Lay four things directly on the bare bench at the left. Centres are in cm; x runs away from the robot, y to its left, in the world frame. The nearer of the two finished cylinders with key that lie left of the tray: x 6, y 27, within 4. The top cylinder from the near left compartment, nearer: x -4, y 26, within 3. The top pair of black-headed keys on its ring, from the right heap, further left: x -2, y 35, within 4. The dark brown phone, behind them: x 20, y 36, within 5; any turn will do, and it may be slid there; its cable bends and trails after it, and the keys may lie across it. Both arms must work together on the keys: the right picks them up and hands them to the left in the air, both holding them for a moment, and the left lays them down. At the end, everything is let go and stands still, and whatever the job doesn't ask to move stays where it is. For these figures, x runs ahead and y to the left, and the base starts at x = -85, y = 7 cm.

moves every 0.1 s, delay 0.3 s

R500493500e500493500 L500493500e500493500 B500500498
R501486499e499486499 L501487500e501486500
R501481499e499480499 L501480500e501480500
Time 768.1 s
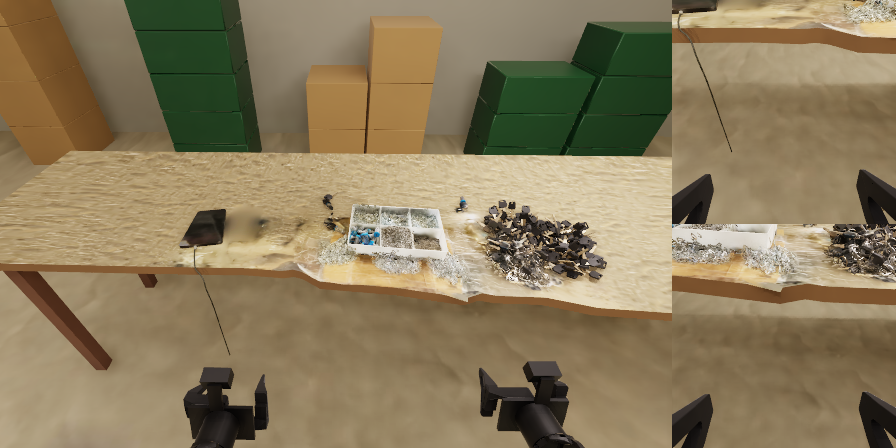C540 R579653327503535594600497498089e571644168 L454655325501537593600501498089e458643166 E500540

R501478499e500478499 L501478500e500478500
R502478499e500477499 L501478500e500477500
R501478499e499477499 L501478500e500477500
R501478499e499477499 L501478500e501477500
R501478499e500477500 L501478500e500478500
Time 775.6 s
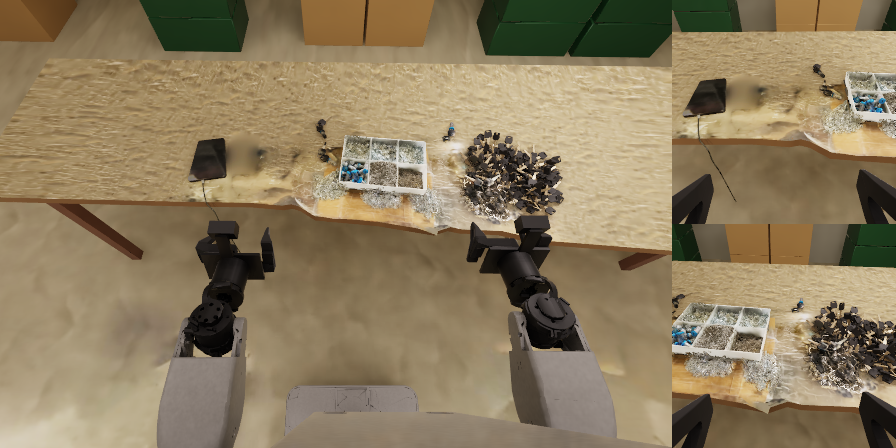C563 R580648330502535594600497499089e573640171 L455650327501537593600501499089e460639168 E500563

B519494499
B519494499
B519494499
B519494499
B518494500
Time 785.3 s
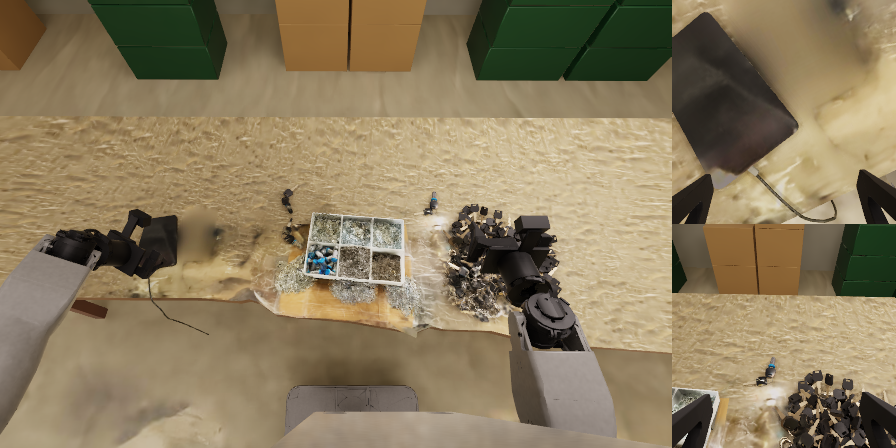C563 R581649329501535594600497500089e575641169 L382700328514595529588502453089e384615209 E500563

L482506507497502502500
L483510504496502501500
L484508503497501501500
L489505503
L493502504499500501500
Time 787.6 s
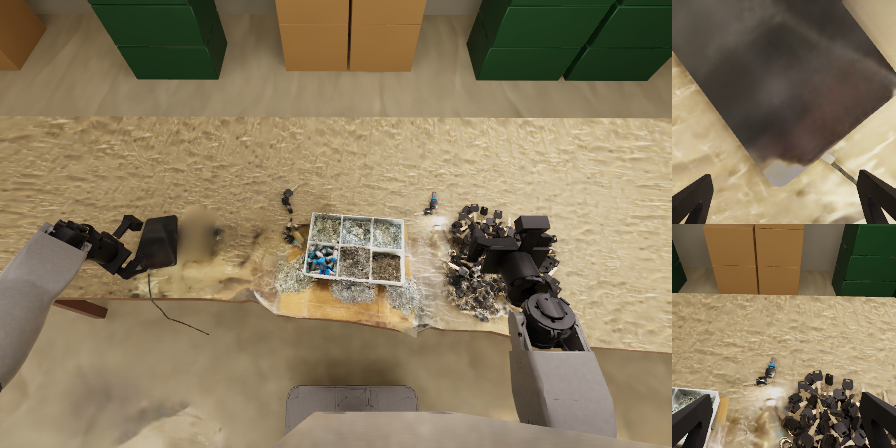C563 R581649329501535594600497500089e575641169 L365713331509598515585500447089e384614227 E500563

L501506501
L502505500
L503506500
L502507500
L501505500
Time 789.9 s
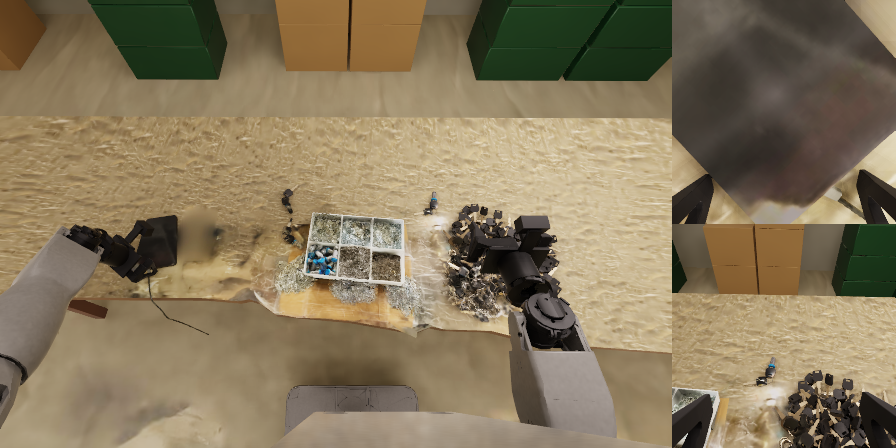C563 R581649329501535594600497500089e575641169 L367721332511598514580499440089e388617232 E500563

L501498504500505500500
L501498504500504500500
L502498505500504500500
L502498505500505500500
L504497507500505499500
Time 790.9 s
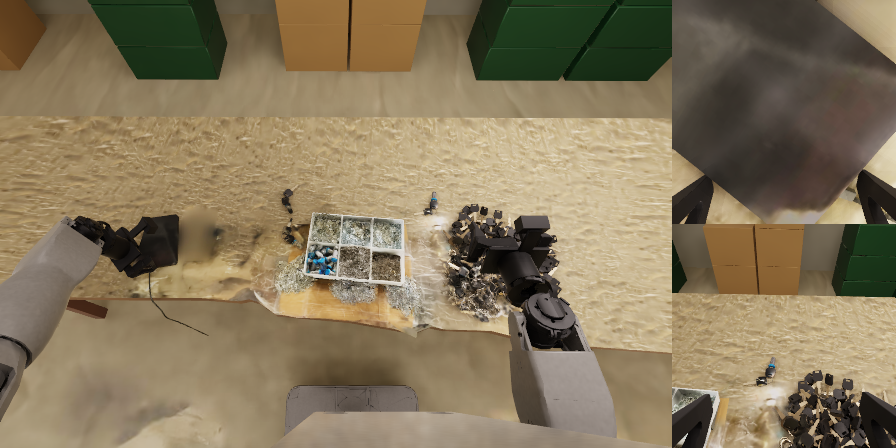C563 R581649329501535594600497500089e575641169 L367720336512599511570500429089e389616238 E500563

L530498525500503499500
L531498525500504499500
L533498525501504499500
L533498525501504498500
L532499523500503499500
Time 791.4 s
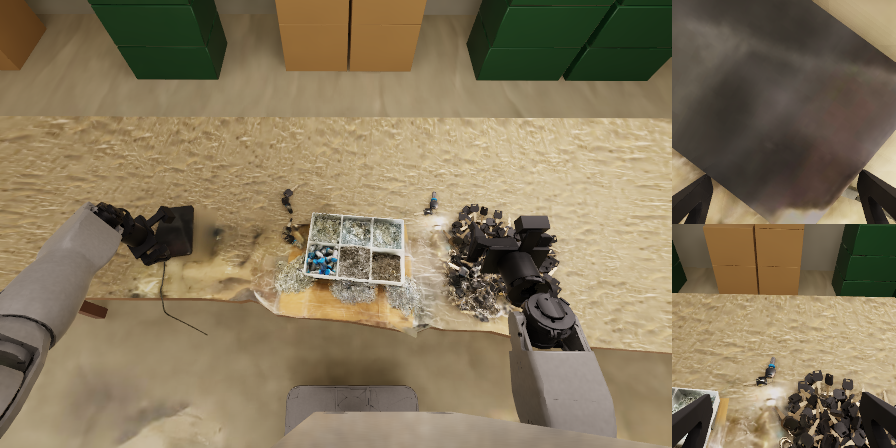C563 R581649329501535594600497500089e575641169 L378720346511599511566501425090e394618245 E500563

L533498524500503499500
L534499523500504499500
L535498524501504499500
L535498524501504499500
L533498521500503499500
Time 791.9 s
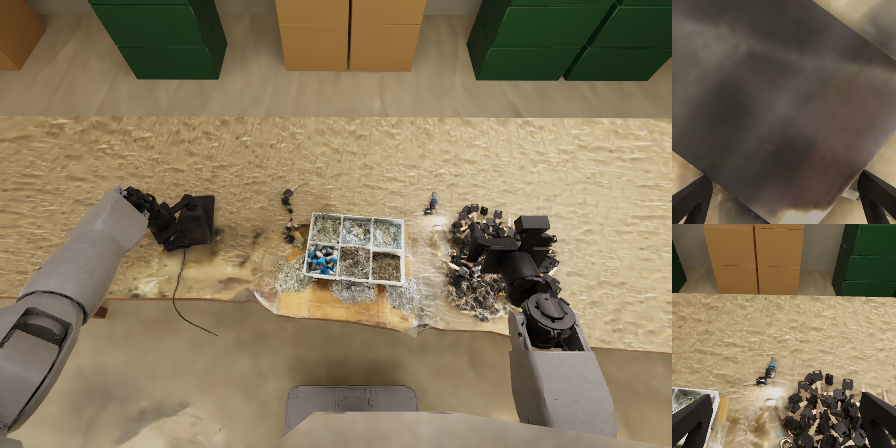C563 R581649329501535594600497500089e575641169 L391720356513599510562500421090e401620254 E500563

L522498515
L520497513500502499500
L517498511
L517498511500502499500
L518498510
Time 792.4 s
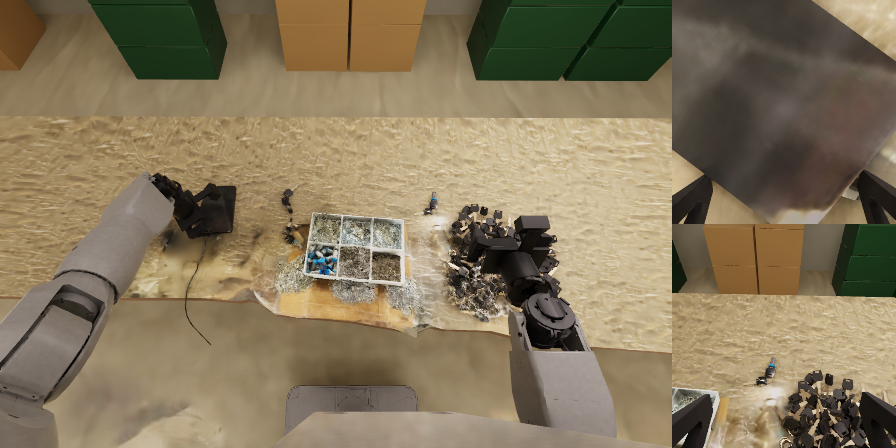C563 R581649329501535594600497500089e575641169 L403720364514599510558500418090e408621261 E500563

L516499508
L513499506500502499500
L511500505
L511499505
L512499505
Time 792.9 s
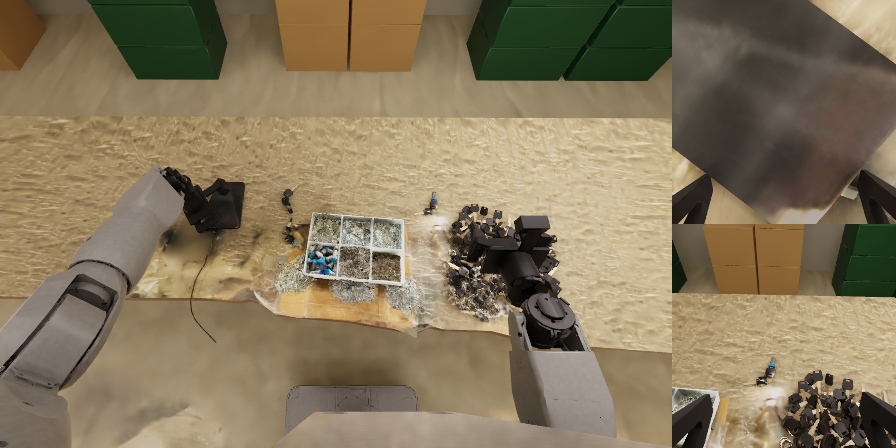C563 R581649329501535594600497500089e575641169 L408720368514599509556500417090e412621265 E500563

L512499505500501500500
L510499504
L507499502
L505499501
L503499500
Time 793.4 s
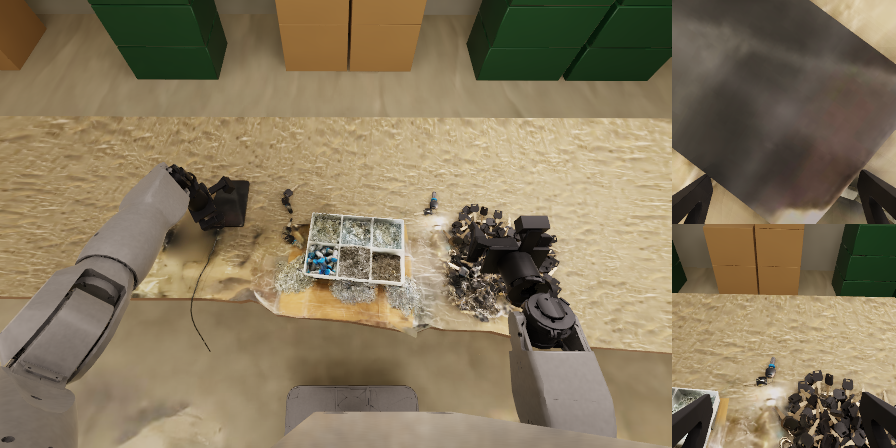C563 R581649329501535594600497500089e575641169 L411720370514599509555500416090e413620266 E500563

L503499501
L503500500
L503499501
L502499500
hold
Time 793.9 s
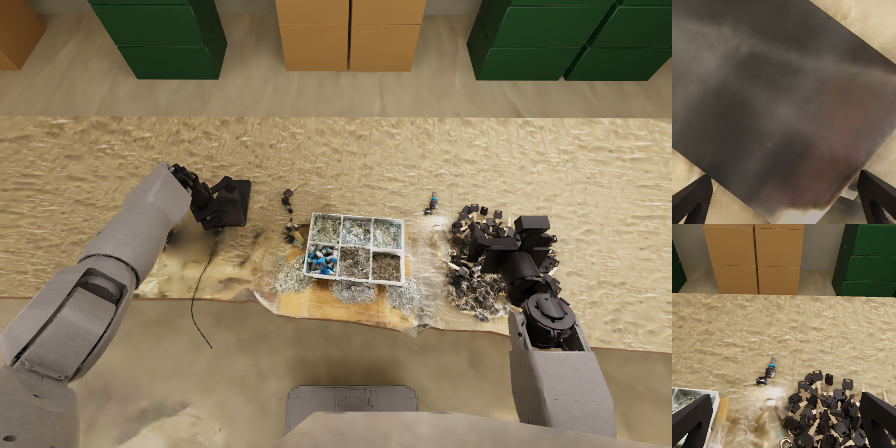C563 R581649329501535594600497500089e575641169 L412720370514599509555500416090e414621267 E500563

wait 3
L496492497
L492484495
L497477494500504499460
L496474494500507500460
L503480493501513500465
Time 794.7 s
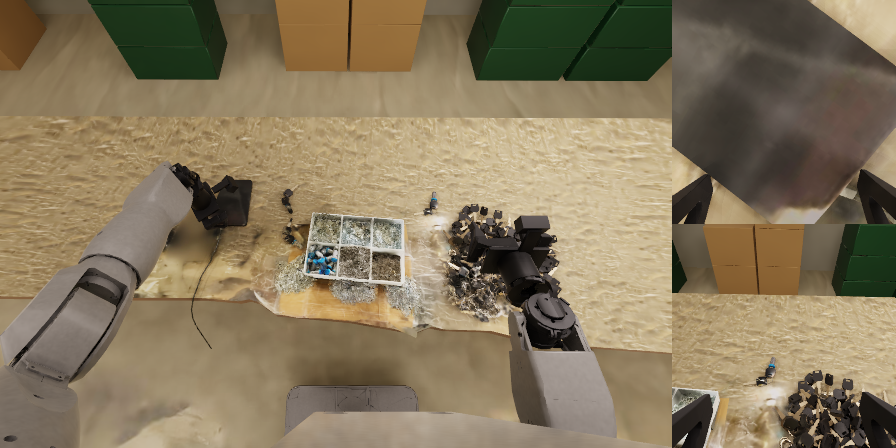C563 R581649329501535594600497500089e575641169 L415718370516598509554499416090e412620266 E500563

L513486492501518500485
L519492489500520500500
L523494489499520499500
L525495490500520499500
L525495491501520499500
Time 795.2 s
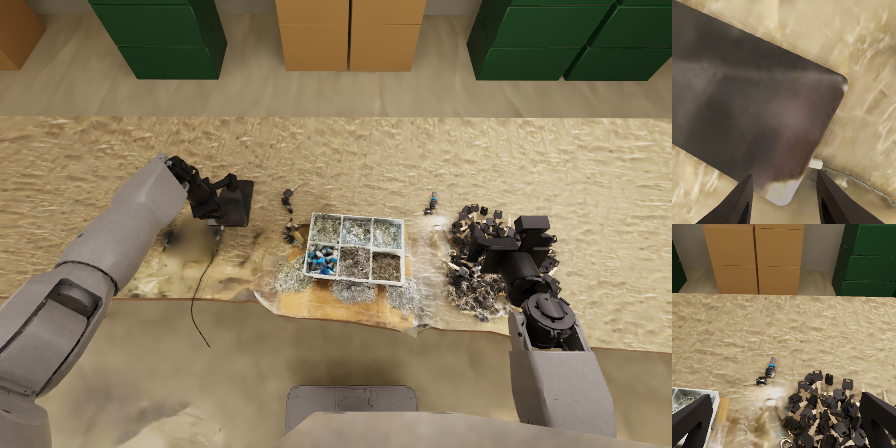C563 R581649329501535594600497500089e575641169 L420710366519598505532499405039e406618262 E500563

L528494493501520499500
L528495493500520499500
L528495493500520499500
L529495494501520498500
L533496493501520498500
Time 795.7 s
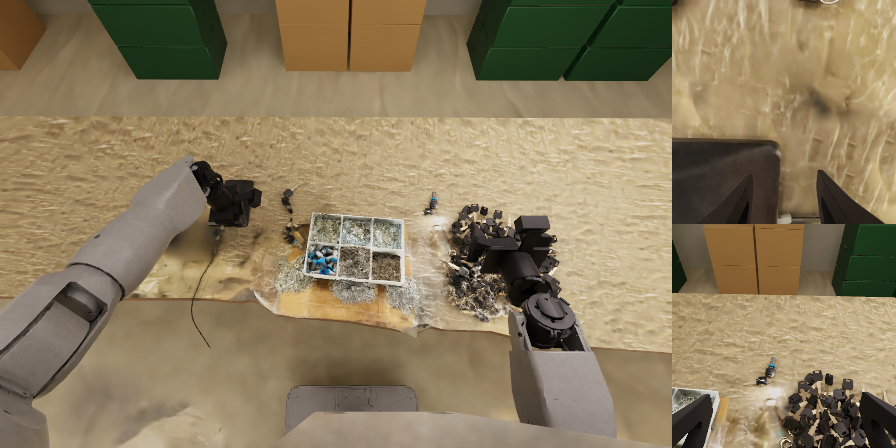C563 R581649329501535594600497500089e575641169 L435710360522597497497497400039e406619262 E500563

L533497492500520499500
L533497492500520499500
L531496494501519498500
L519496497501512499500
L514499497501509500500
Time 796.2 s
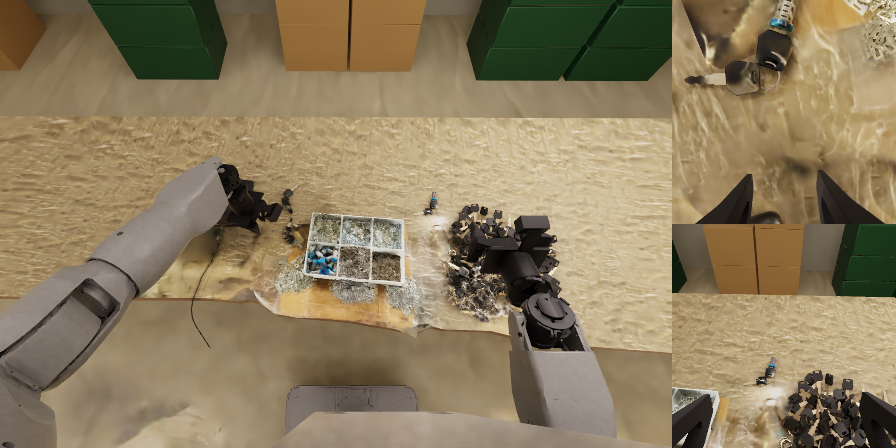C563 R581649329501535594600497500089e575641169 L451710355523597488462498408039e409619264 E500563

L512502496500508500500
L512502496500508500500
L513502497500507500500
L509500499501505500500
L505500500501504500500
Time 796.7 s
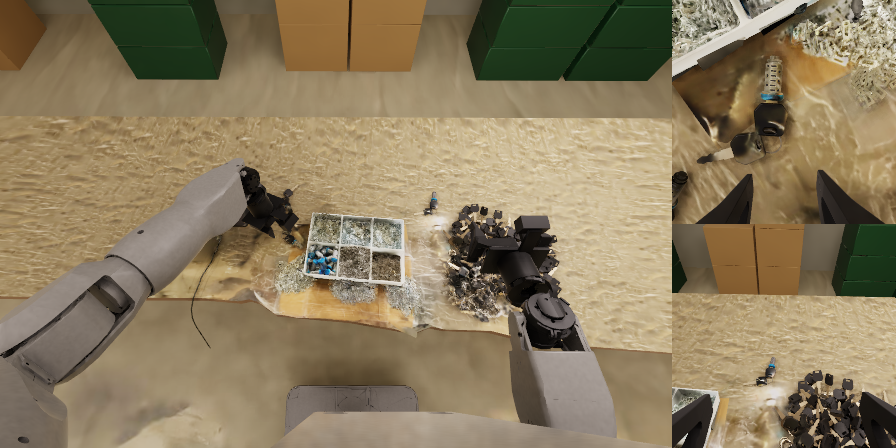C563 R581649329501535594600497500089e575641169 L461711352523596485445500416039e412620266 E500563

L502501500500503500500
L502501499500503500500
L505501500501503500500
L504501499501503501500
hold
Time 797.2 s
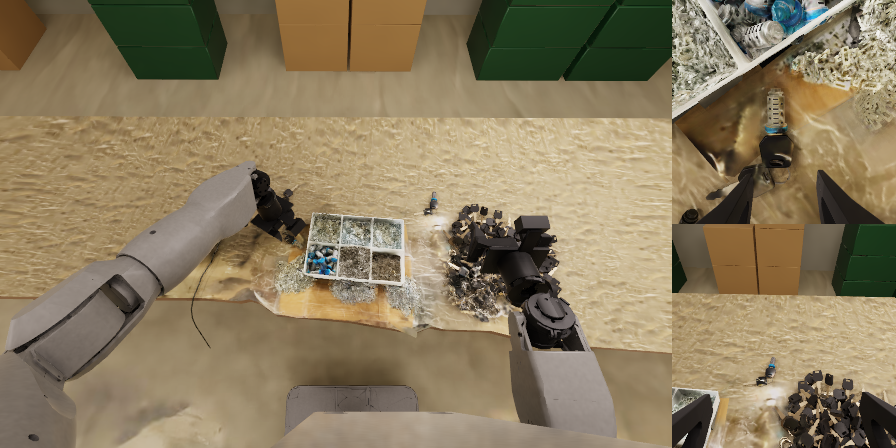C563 R581649329501535594600497500089e575641169 L466712351523596483440500420039e414621266 E500563

L499498502
L497498502
L497498502
L497498502
L497498502
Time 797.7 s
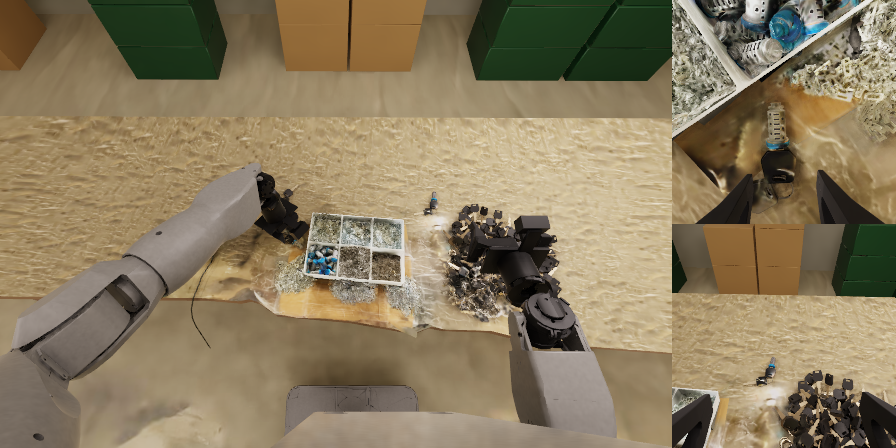C563 R581649329501535594600497500089e575641169 L467713350521596482438500422039e415621267 E500563

L497498502
L498498501
L499498501
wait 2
L500502501500501500500
L500505501
L500505501500501501500
L502506500501502501500
L504506500
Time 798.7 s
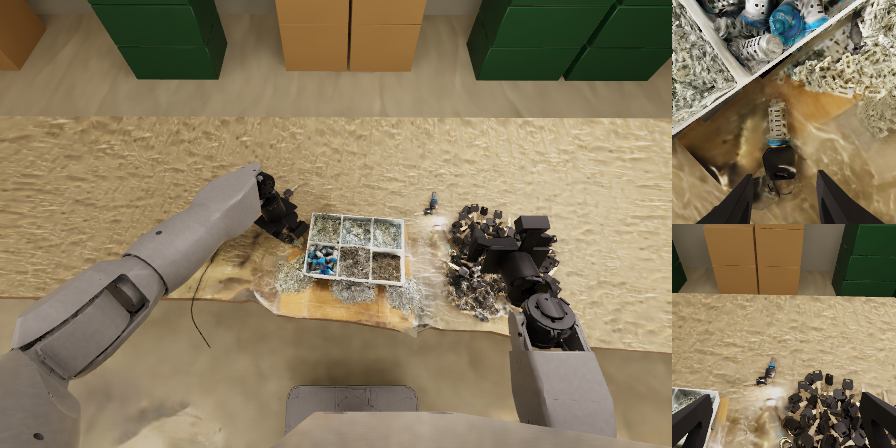C563 R581649329501535594600497500089e575641169 L466714351521596483437500422039e415621267 E500563

L503505500500502501500
L502505500
L503506500
L503504500501501500500
L502506499
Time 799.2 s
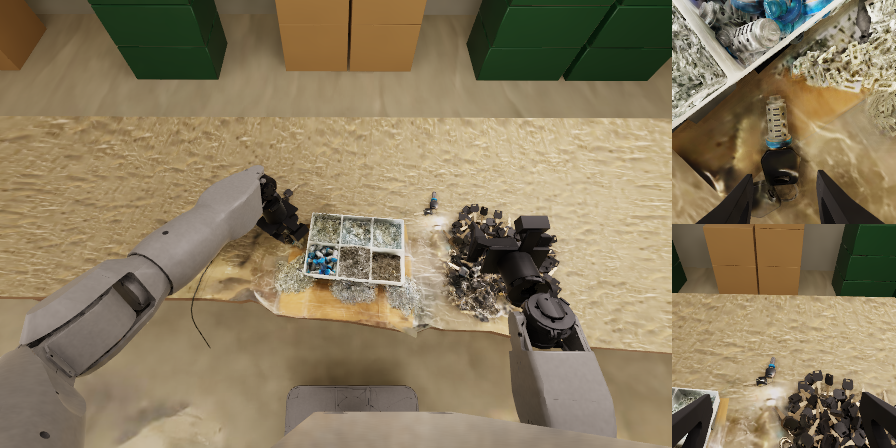C563 R581649329501535594600497500089e575641169 L466717351518597483435499424039e417622268 E500563

L501507499
L502506498
L502506498
L502507499
L502505498
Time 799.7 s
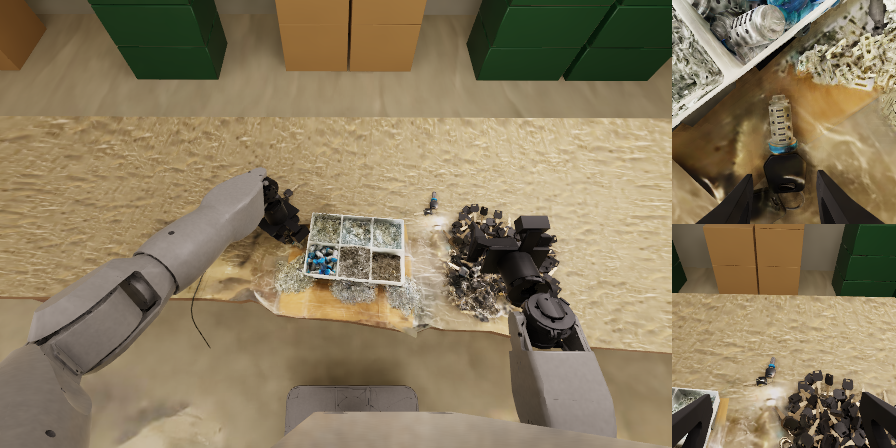C563 R581649329501535594600497500089e575641169 L467720352518597484434500425039e419622268 E500563

L502505497
L502507498
L500500500
hold
hold
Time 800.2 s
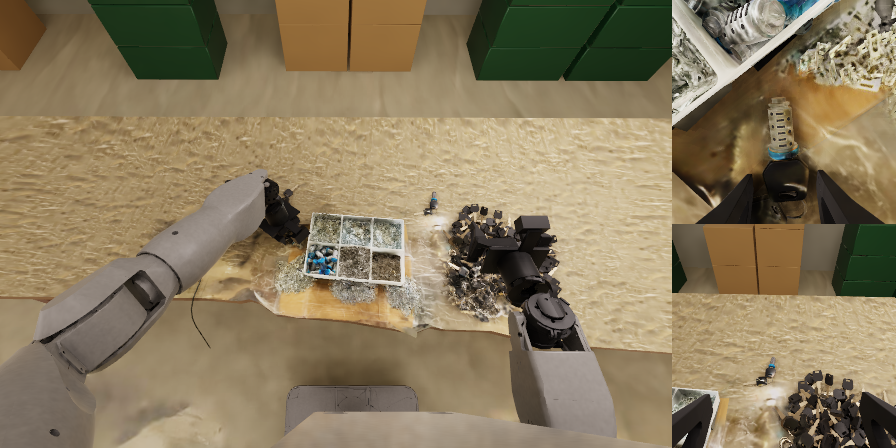C563 R581649329501535594600497500089e575641169 L467721352518597484434500425039e420623269 E500563

hold
hold
L500499498
L500499498500501500461
L500500498499501500461
L500500498499501500474
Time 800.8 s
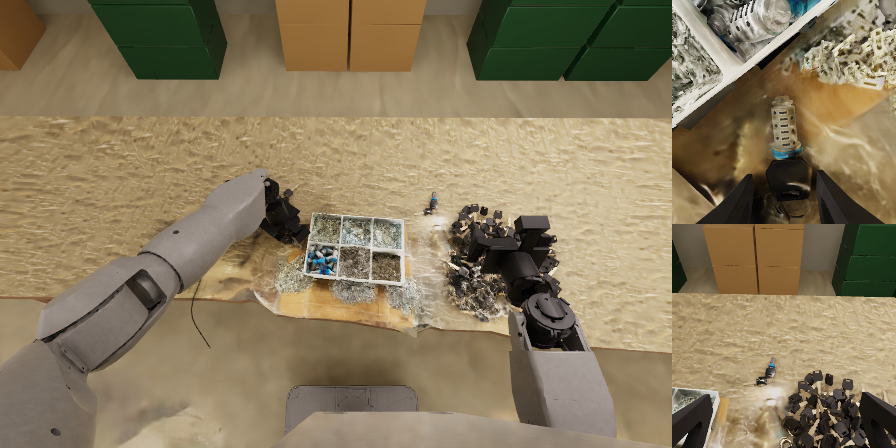C563 R581649329501535594600497500089e575641169 L467721352519597484434501425039e420623269 E500563

L500499499500500500474
L499499500500500500474
L500491500
L500482500
L501469501
L498460504
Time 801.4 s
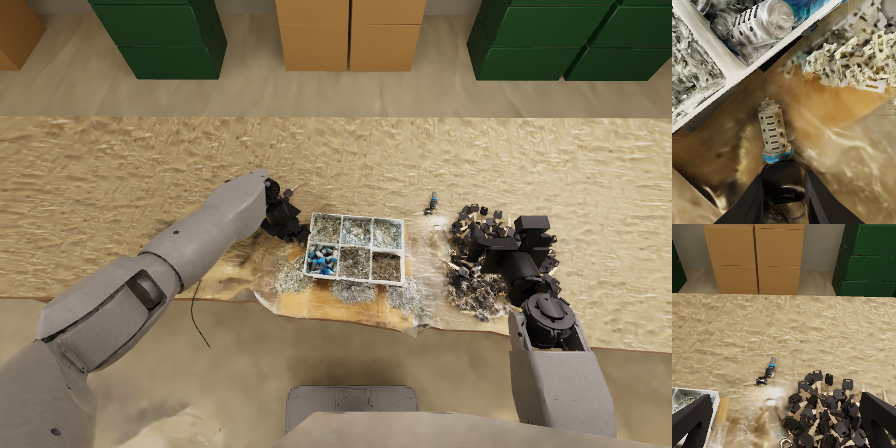C563 R581649329501535594600497500089e575641169 L467721352518597484433500425026e419622269 E500563

L496471506
L497486506
L498496504
L500498501
L500498502
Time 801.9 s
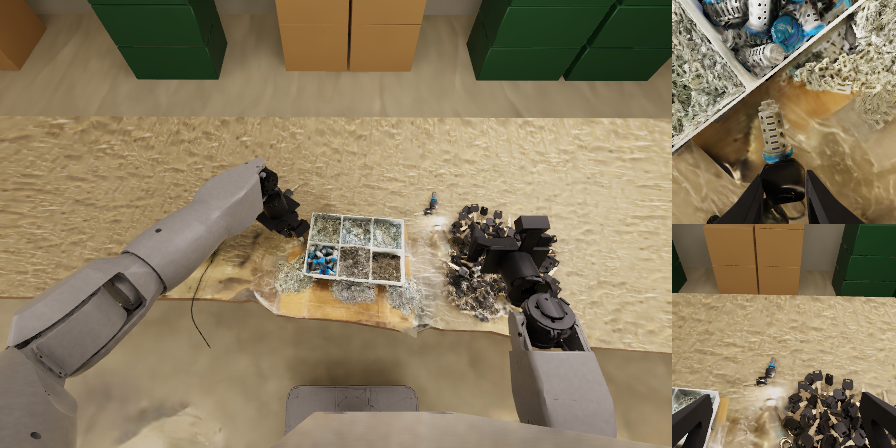C563 R581649329501535594600497500089e575641169 L467709352518597484433501426026e414620267 E500563

L500497502
L500497502
L500498501
L500498501
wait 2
L495498499500495500490
L490497497500490500490
L484497495500486500490
L478499492499483501490
L476500491499482501490
L478500492500482500490
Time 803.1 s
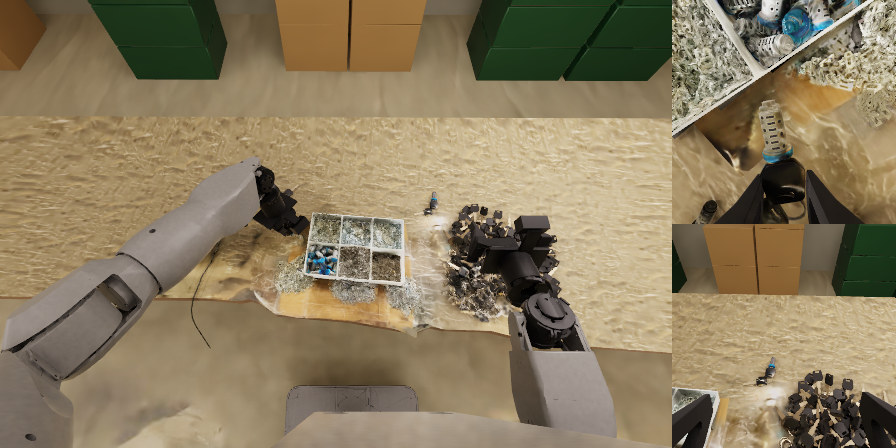C563 R581649329501535594600497500089e575641169 L465708351521597486443501418026e412620265 E500563

L480501492500482500490
L480502492500483500490
L480503491500483501490
L480502492500482501490
L480502492500482500490
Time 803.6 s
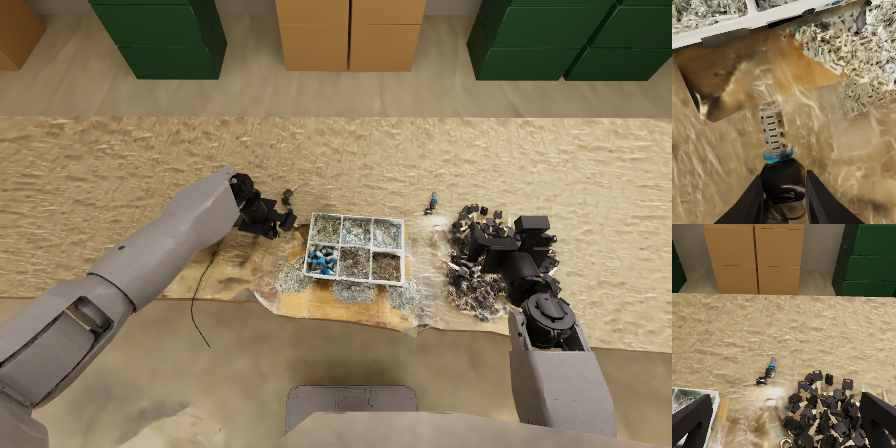C563 R581649329501535594600497500089e575641169 L455708349524597493473500404026e405621257 E500563

L480502492500483500490
L480507491499484501490
L482510492500486500490
L489514494500491500490
L492516494499496500490
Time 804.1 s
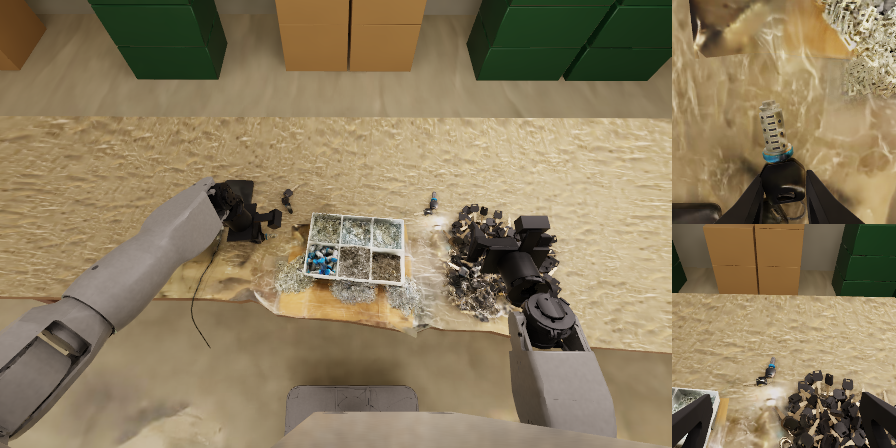C563 R581649329501535594600497500089e575641169 L446710346524597501504500400026e400622249 E500563

L495514497499498500490
L497510499500498500490
L501507500
L502504500
L502504501
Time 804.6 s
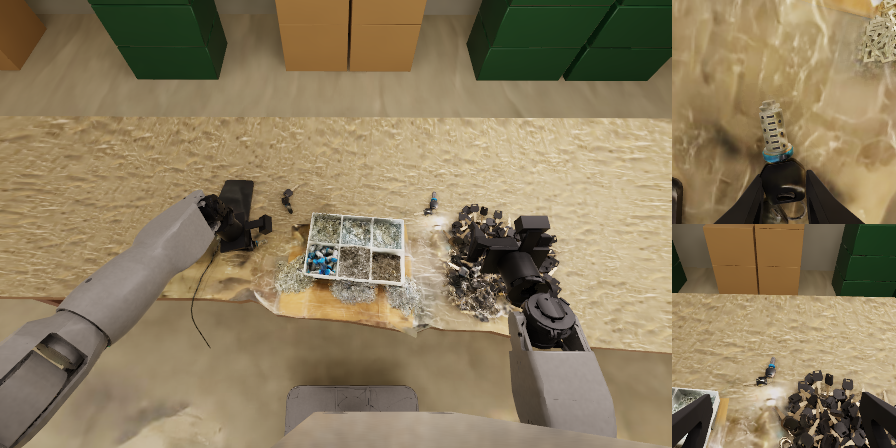C563 R581649329501535594600497500089e575641169 L440716344523597502515499401026e400623245 E500563

L501506501
L501507501
L502506500
L502503500
hold
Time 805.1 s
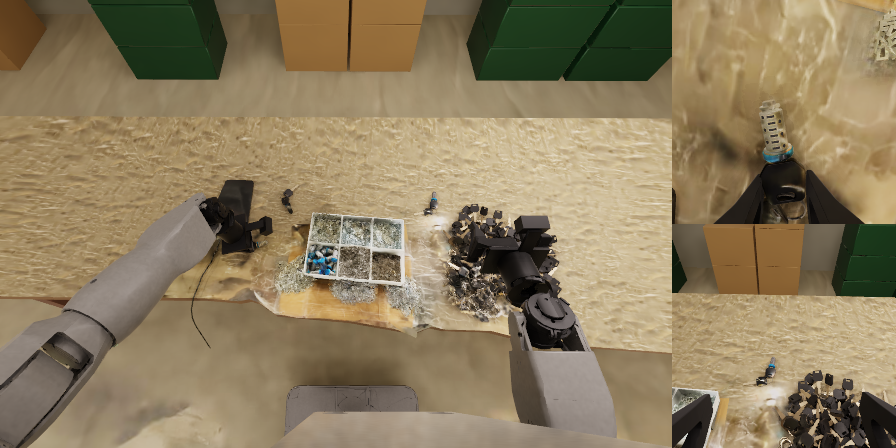C563 R581649329501535594600497500089e575641169 L441719344524597503515499401026e401624246 E500563

hold
L502500501
hold
hold
hold
hold
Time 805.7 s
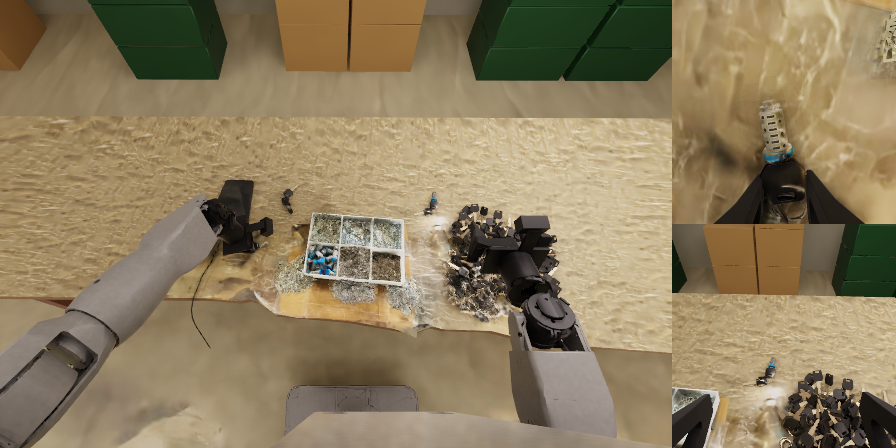C563 R581649329501535594600497500089e575641169 L441720344524597503515499401026e402624246 E500563

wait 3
R500505500498496499460 L500499500500499500517
R500512499496492498460 L500498500500499500517
R502522499493487497465 L500491499500500500515
R505527499492485495485 L500484500
R506528499491484495500 L506473499500501500513
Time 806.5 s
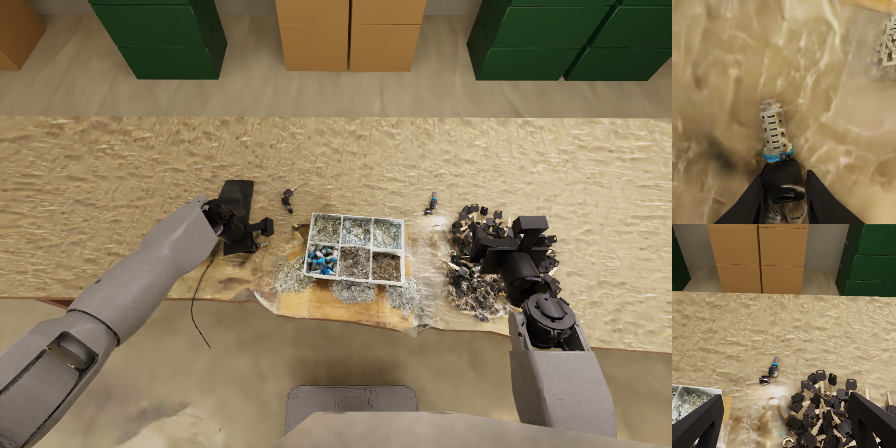C563 R580651328496537593600497505055e580641170 L441720344524597503515499401039e402624246 E500563

R505526500492484495500 L508466498500501501513
R505516501495490496500 L506473499501501500508
R504514501496491497500 L515480498500503500500
R500516500495490498500 L523483494499504500500
R501519500494488497500 L530481493500505500500
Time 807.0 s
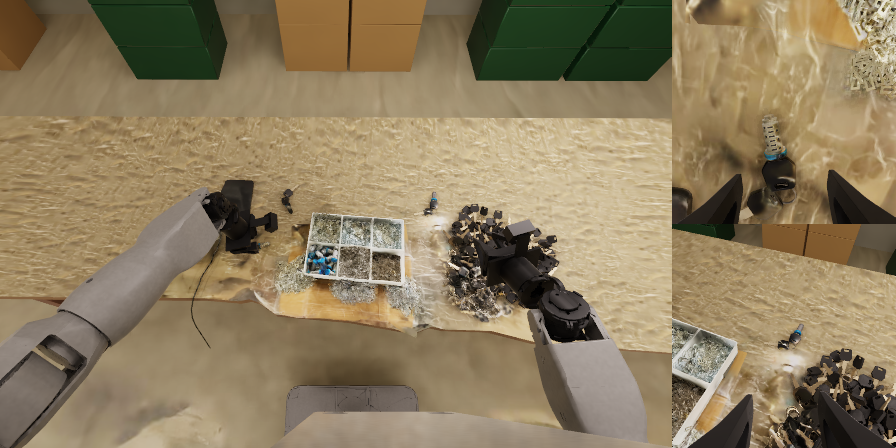C563 R582665328477550584595492530039e599639173 L447709344525597504512501401053e400623245 E500563

R505518501494488496500 L534483495501505499500
R505518501494488496500 L535488496500505499500
R503518501494489497500 L537492495499505499500
R503518501494489497500 L540496494500505500500
R503518501495488497500 L542496494500505499500
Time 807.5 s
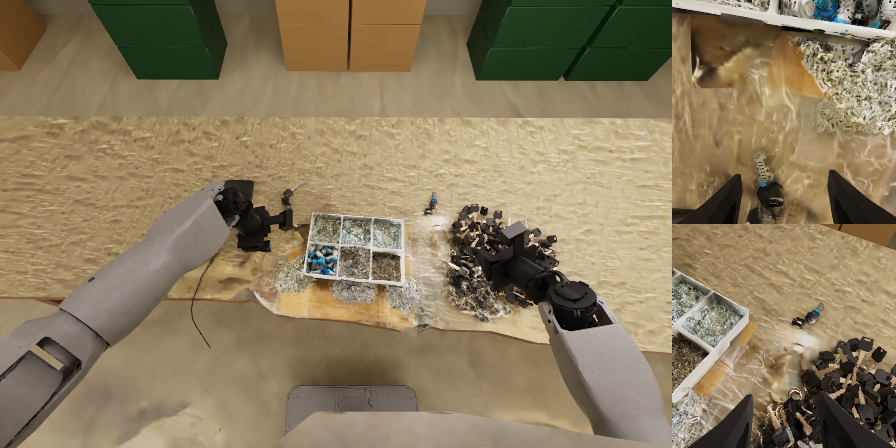C563 R582674327464559572587493549039e612636179 L459703341525597501505500400053e400623246 E500563

R504517502495488496500 L541496495500505499500
R505519502495489496500 L539496495500505499500
R505520502495488496500 L539496496500505499500
R504520502495489497500 L538497495500505499500
R505511503497494497500 L524497497
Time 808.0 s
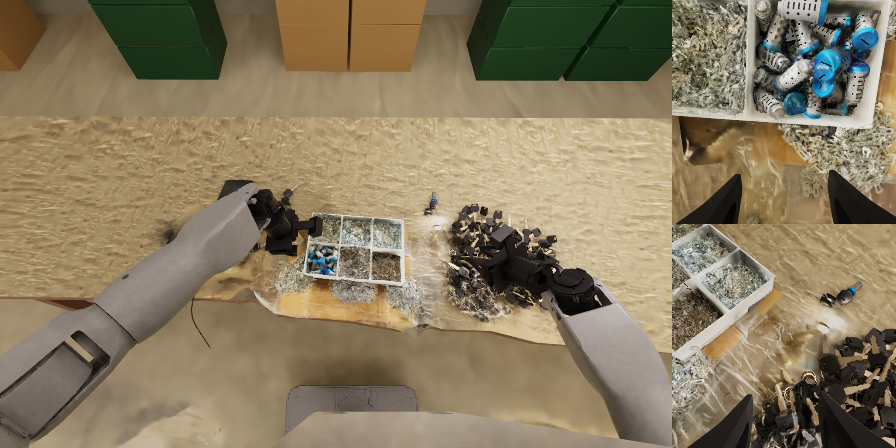C563 R582685326454568557575496566039e624633188 L478703338525597499496500400053e407626249 E500563

R505511503498494498500 L520498497500502500500
R502515501497493498500 L519500497
R502519500496493498500 L519500498500502500500
R504512503498495498500 L520499498
R503508503499496498500 L516500497
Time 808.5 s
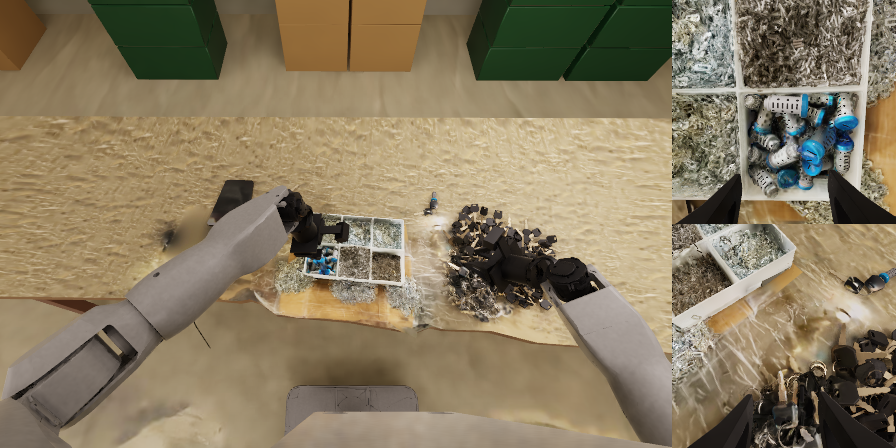C563 R582694325448573545564498577039e630631196 L490703336526597498490500400053e413629252 E500563

R502504502 L508499499
R500505500499498500500 L504499500499501500500
R501506500499497500500 L504500500
R501507500499497499500 L506500500e507503499
R502506501 L507500499
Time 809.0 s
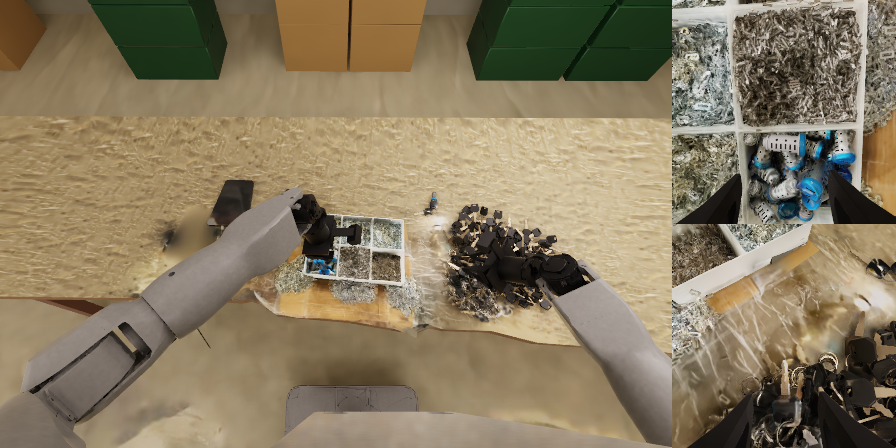C563 R583699326447575539559499581039e632630201 L497703335527596497488500401053e417630254 E500563

R501505502499498499500 L509500497
R501505500 L506501497
L502501498
hold
hold
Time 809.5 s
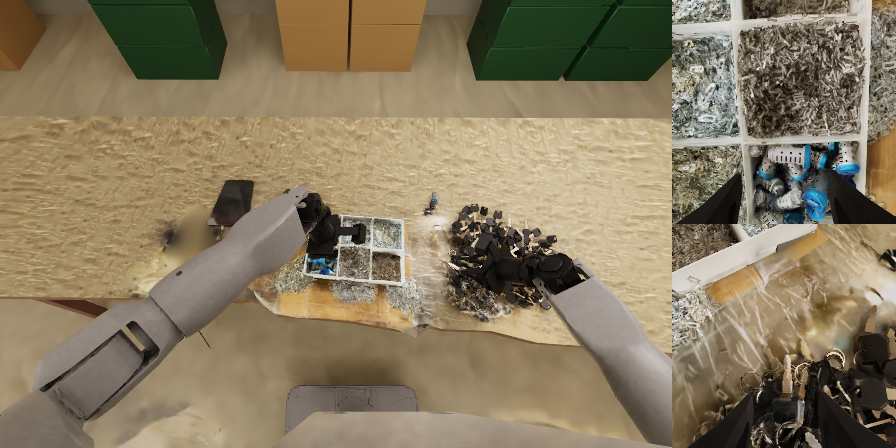C563 R583703326447577536556501583039e632631203 L500703336527596497487500401053e419631254 E500563

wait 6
R500502501 L501502499
R500505501 L501505499
R499504500 L501504499
R498504499 L503504499
R498506499 L504505500
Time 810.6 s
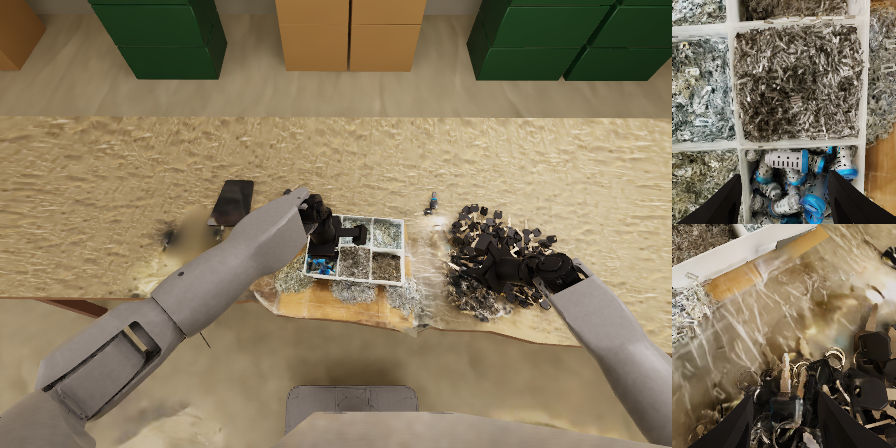C563 R585704326447577536556500583039e632631204 L500705335526596496488499401053e419631254 E500563

R498505500 L504504500
R498505500500501501500 L504504499
R498505500 L503505500
R498505500 L503504501
R498505500 L503504500
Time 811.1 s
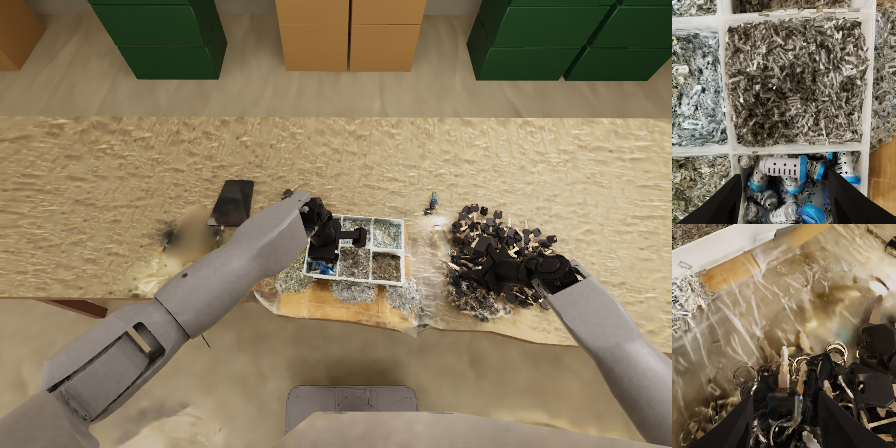C563 R585706326447577536556500583039e631631204 L500707335526596496488499401053e421632254 E500563

R498506501 L503504500
R498505501 L503504500
R498505500 L503505500
R498505500 L502505500
R498504500 L502503500
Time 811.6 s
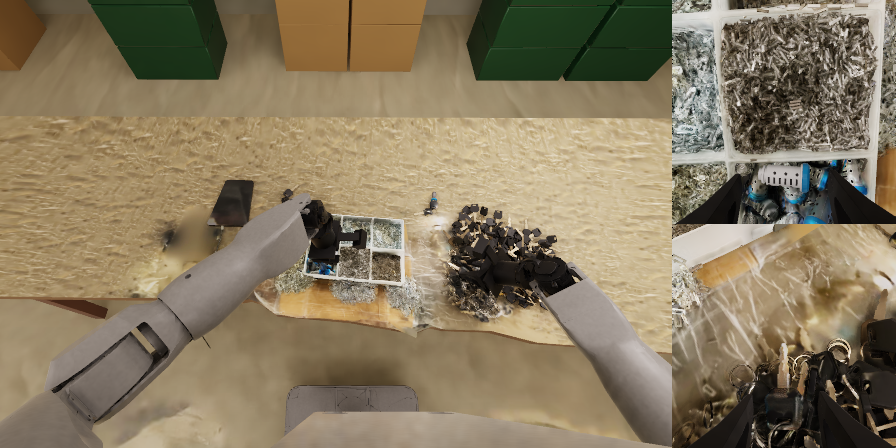C563 R585710326447577536556501583039e630632205 L500710335526596496488499401053e422633253 E500563

R498505500 L502501500
R498506501 L503500501
R498504500 L503499501
R497504500 L503498500
R497505500 L503498501
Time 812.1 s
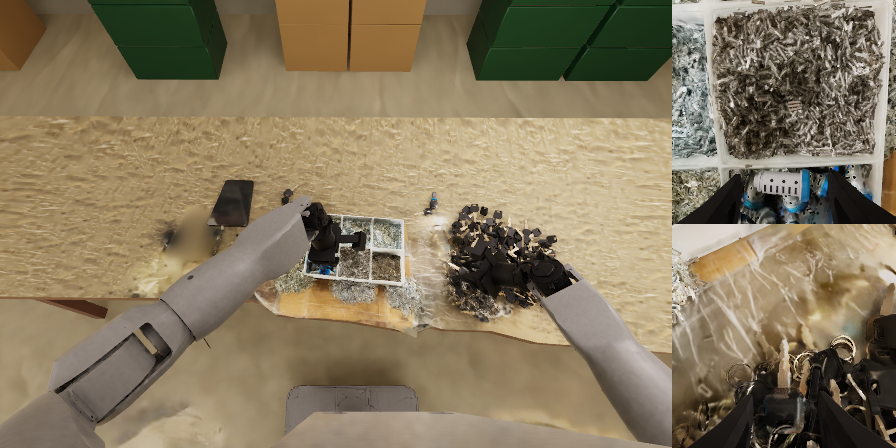C563 R585712326447577536556500583039e629633205 L500712335526596496488499401053e422633253 E500563

R498507500 L502499500
R498509499 L502498500
R500500500 L500500500
R500500500500500500500 L500500500
hold
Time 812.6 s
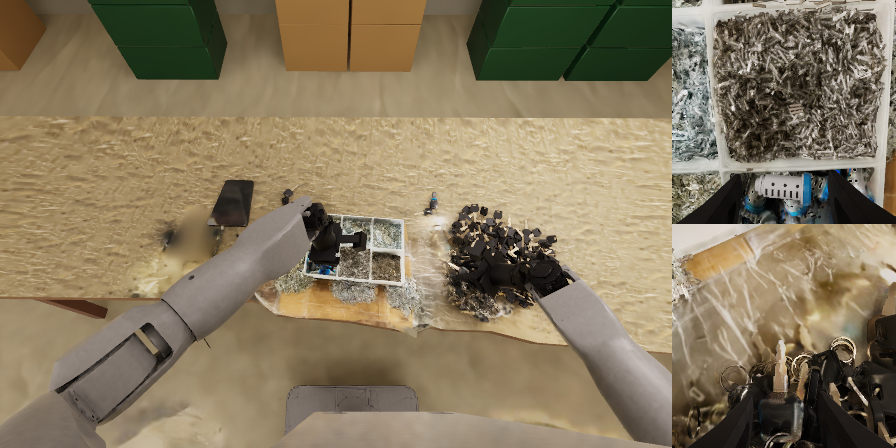C563 R585714327446576537556500583039e628633206 L501712335526596496488499401053e422633253 E500563

hold
R499499499
R499498499
R499498499500500500461 L501499500500500500460
R499499499500500500461 L501499500500500500460
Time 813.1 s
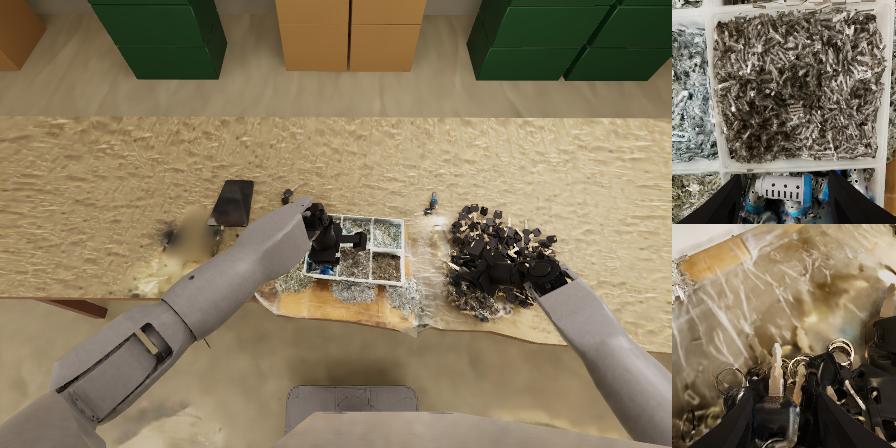C563 R585714327446576537556500583039e628634207 L501712335526596496487499401053e422633253 E500563

R500499499500500500474 L501499501500500500460
R500499499500500500475 L500499500500500500468
R499500498500500500475 L500499500500500500468
L500499500500500500468
R500492499 L500491500
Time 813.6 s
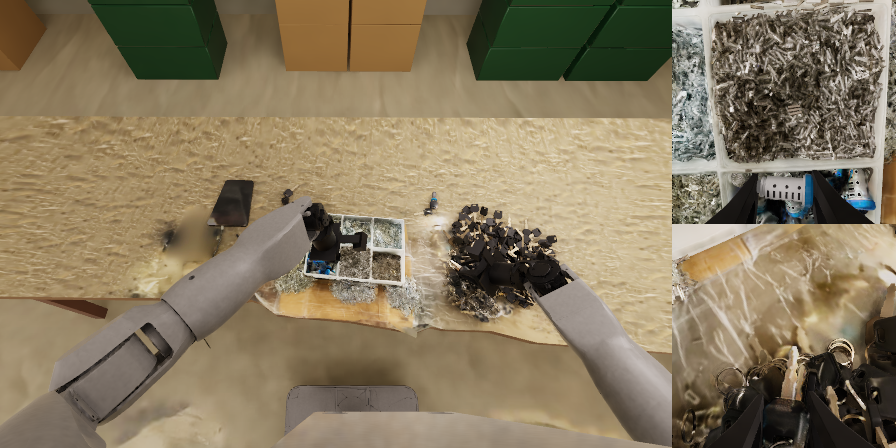C563 R585714327446576537556500583026e628633206 L501712335526596496487499401032e423633253 E500563

R500483500 L500483500
R499471500 L499472500
R502462502 L498463501
R502474503 L493474504
R501490501 L492488505
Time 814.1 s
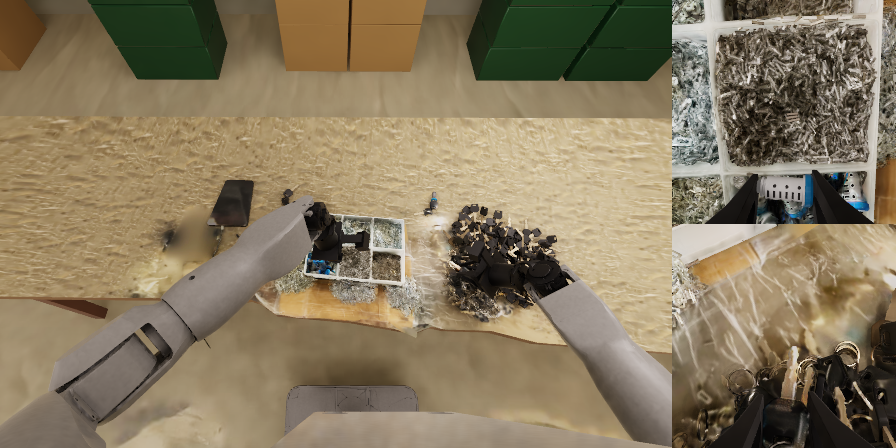C563 R583709326446576536556500583026e629633205 L504708333527596495487499401032e422633253 E500563

L495498501
R498500499 L496500497
L496500498
L497499500
L499498501
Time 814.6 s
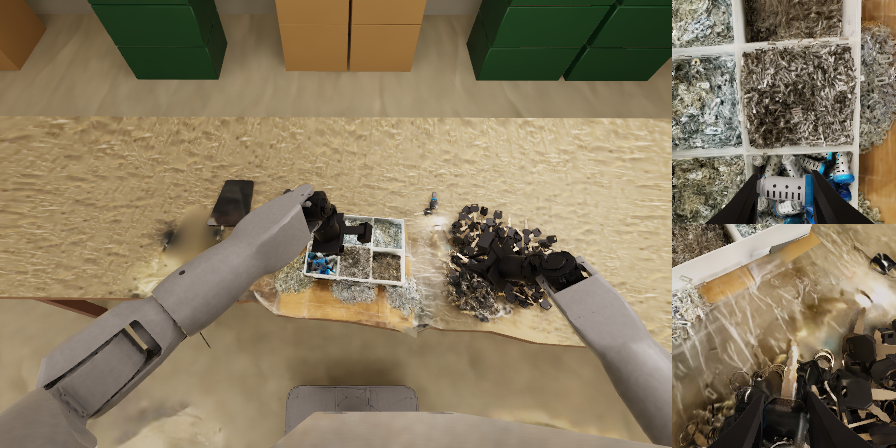C563 R585702327447576538556498583026e632630204 L503701335527596497487500401032e419631255 E500563

L500498501
L500498500
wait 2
R486493500500498501490 L486499497500499500490
R472488500500495502490 L473499494500497500490
R473488500500495501490 L473501494
R472486504502495501490 L471503493500498501490
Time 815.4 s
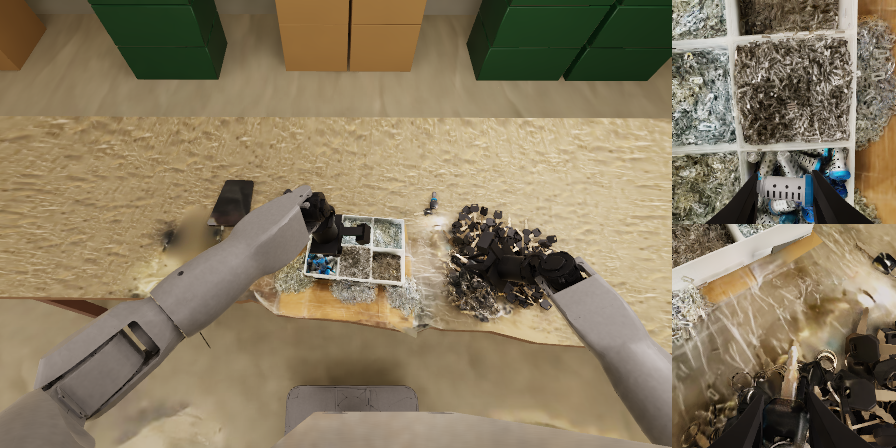C563 R584703327446576537556500583026e632631204 L501701334527596496487500401032e417631253 E500563

R470487503502494501490 L470502492501498500490
R465485503502494502490 L468502490501497499490
R473488503501496502490 L474503492
R473491503501495501490 L472505492500498501490
R469492502501494501490 L471504493500498500490
